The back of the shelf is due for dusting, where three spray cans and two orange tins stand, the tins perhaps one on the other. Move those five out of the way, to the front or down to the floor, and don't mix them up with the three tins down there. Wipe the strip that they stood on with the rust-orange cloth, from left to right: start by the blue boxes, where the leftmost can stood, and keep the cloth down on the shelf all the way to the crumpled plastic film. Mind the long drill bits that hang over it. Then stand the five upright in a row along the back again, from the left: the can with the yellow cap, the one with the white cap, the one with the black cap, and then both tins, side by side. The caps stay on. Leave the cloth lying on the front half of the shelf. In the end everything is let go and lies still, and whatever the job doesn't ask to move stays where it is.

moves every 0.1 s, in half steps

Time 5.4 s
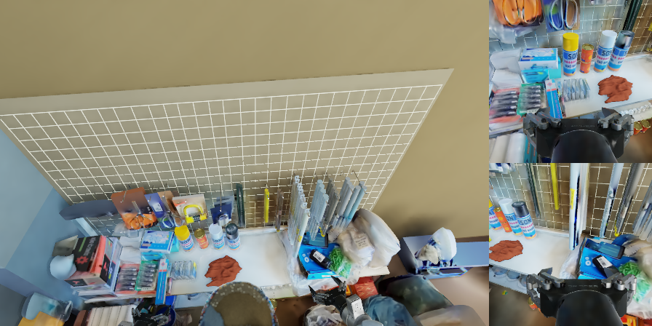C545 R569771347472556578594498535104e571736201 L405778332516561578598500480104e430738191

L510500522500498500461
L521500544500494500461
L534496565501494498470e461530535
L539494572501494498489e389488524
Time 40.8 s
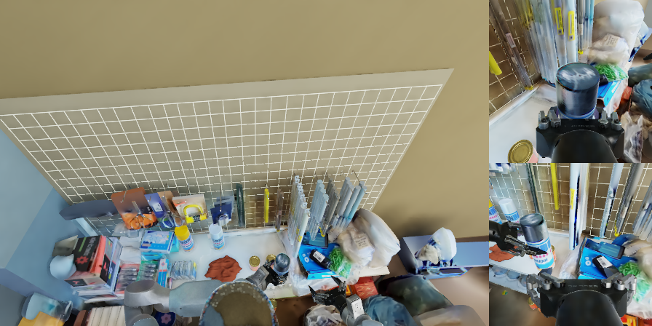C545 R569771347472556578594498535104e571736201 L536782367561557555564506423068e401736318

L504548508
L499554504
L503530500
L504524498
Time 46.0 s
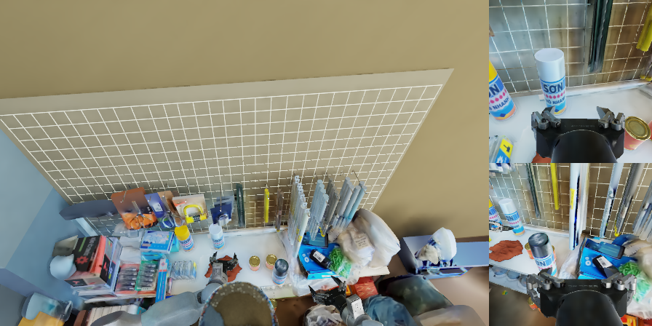C545 R569771347472556578594498535104e571736201 L468790390507554584600502491085e382739292

L469498518500488497500
L467498517498488499500
L466496519500486500500e506514490
L473496517501488498500e507514488
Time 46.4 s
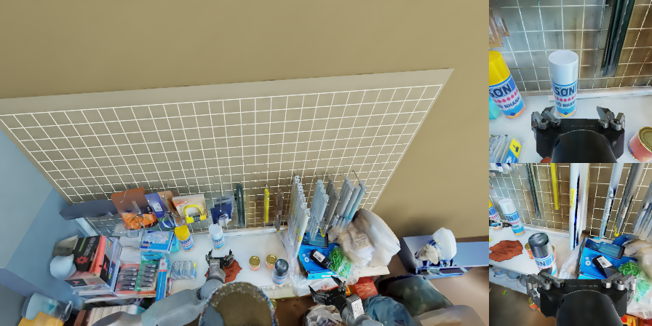C545 R569771347472556578594498535104e571736201 L463789393501554584600501499085e382740291

L480500512501492498500
L481500510500494500500
L482500509500494500500
L485498508
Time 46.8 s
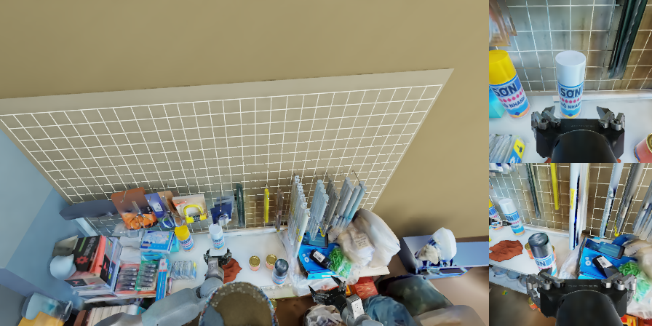C545 R569771347472556578594498535104e571736201 L460789394498554584600500503085e383741291

L488498508500494500500
L488498508500494500500
L489496509501496498500
L489496507e502508491
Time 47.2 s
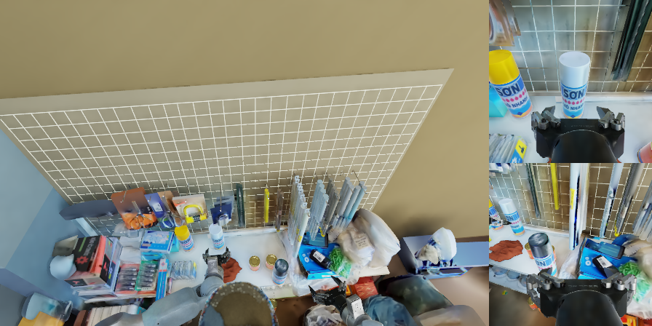C545 R569771347472556578594498535104e571736201 L458789395495554584600500505085e383741291

L493498505e502508491
L496502499
hold
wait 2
L497506529
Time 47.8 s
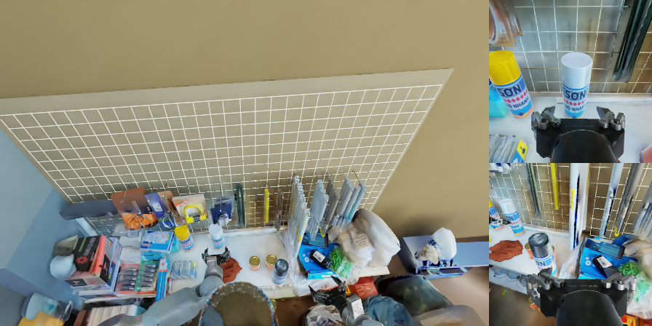C545 R569771347472556578594498535104e571736201 L458789396495554584600500506085e384742290

L497510550
L492508556
L493506546
L494506539e515510510
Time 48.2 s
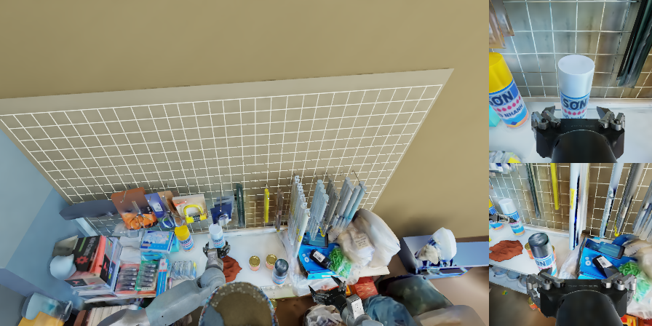C545 R569771347472556578594498535104e571736201 L457791405496553584600500505085e386743294

L493504533e515510507
L495504525
L496504515
L498500514
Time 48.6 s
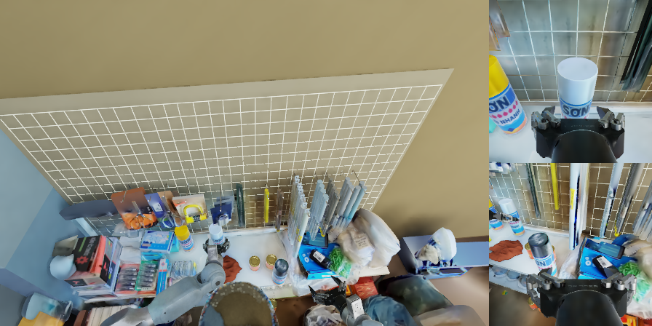C545 R569771347472556578594498535104e571736201 L457792409495554584600500506085e388744295

L498500514
L497500516
L498500514
L498500514
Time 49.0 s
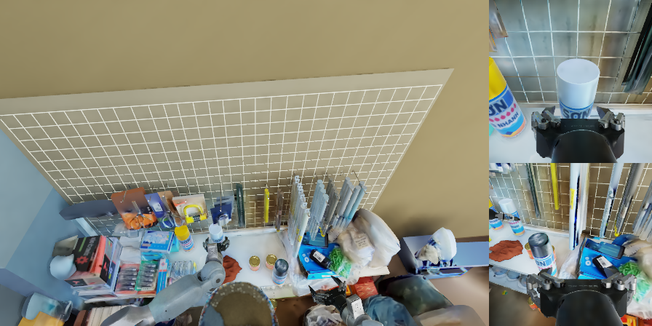C545 R569771347472556578594498535104e571736201 L456793412495554584600500506085e389744296

L500500513
L498498509
L499498504
hold
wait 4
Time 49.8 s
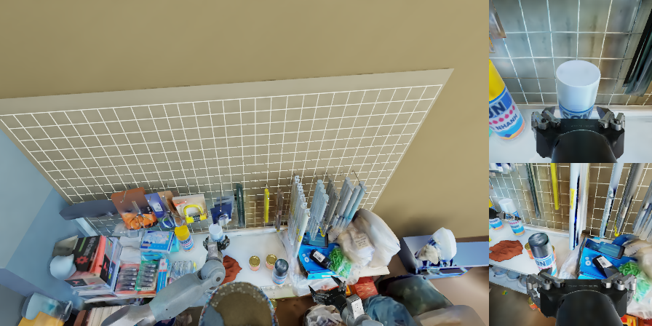C545 R569771347472556578594498535104e571736201 L456793413495553584600500506085e389744297

L499500502500498500460
L500500500500498500460
L500498500500500500460
L500500500500500500460
